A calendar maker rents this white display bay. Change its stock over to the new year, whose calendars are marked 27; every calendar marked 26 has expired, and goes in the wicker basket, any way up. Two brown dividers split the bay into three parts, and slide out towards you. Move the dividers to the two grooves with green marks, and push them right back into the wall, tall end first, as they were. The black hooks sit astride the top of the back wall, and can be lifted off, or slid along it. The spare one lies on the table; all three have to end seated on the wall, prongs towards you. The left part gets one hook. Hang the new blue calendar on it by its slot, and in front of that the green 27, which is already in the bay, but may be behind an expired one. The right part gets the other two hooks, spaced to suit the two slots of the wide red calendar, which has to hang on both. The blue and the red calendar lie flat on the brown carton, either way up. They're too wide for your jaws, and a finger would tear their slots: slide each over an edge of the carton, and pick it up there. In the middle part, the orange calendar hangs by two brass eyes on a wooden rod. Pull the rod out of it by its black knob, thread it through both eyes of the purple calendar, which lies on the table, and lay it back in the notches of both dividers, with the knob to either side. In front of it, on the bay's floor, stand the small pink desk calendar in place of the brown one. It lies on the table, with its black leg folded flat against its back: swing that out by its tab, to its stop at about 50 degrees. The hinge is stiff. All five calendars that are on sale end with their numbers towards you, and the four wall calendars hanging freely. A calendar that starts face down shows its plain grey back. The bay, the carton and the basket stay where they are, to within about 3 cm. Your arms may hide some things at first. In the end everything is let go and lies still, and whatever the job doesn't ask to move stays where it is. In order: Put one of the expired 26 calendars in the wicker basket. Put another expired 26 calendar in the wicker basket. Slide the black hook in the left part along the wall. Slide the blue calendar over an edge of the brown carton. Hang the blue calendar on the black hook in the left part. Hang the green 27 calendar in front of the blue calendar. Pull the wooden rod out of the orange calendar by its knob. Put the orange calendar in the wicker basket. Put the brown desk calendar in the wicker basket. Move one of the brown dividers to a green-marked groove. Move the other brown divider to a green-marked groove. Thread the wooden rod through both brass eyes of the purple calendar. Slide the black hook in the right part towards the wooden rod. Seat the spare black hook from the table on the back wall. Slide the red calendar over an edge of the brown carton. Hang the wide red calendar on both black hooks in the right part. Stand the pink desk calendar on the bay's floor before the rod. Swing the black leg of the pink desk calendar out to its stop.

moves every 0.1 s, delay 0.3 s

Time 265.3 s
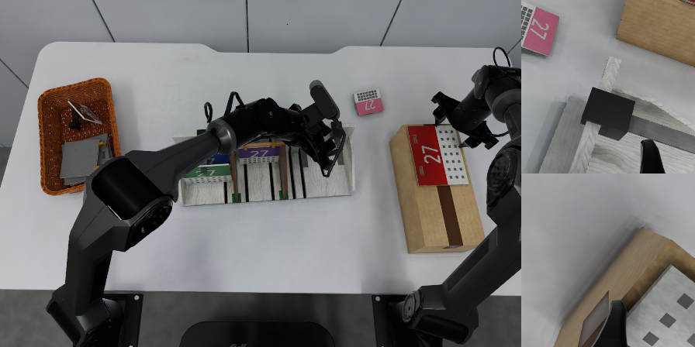C568 R614694352514598510562499421065 L541678339570568520542483411045

R494505473 L508491495497478490500
R494504472 L510489496498479488500
R494504472 L512488497498480486500
R494504472 L513486497499481484500
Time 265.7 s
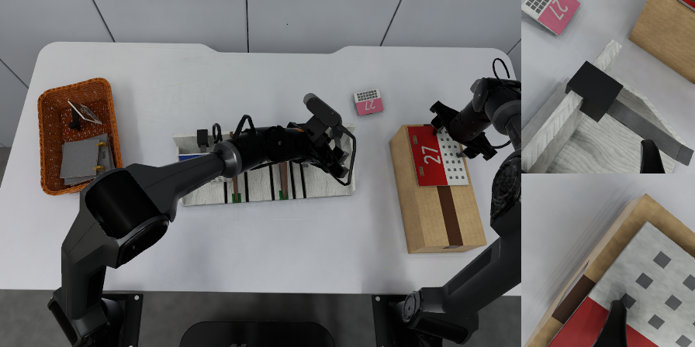C568 R611694344514598511561500421065 L543678335567566533562473427045

R494505473 L514484498498483482500
R494505473 L515483498498483481500
R493504474 L516483497497485479500
R493504474499499500500 L517486496498487480500
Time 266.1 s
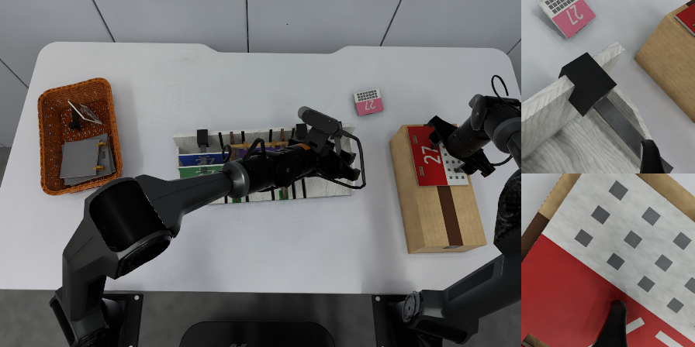C568 R608694335514599510561500421065 L546677334567558546572461443045

R494504477 L518489494496489478500
R494504479 L519490494497490478500
R494504481 L520490492496492477500
R495504481 L521489491496493477500
